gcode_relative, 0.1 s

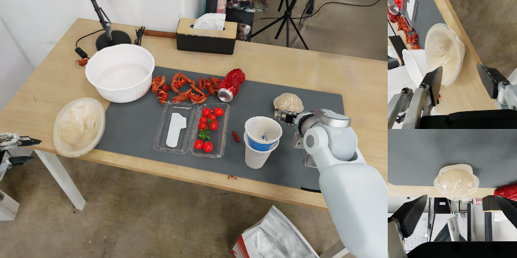R 762 -233 76, 80 10 -59, -11 99 1, 98. L 448 447 121, 62 -37 -69, -55 42 -72, 51. Camera 146 -35 749, 58 11 -81, 19 -98 0

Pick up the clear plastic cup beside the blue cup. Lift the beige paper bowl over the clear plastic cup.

T1 G91 G1 X6.7 Y-0.3 Z-3.0 A0.0 B0.0 C0.0 S98.6
T2 G91 G1 X5.2 Y-2.8 Z-6.5 A0.0 B0.0 C0.0 S50.3
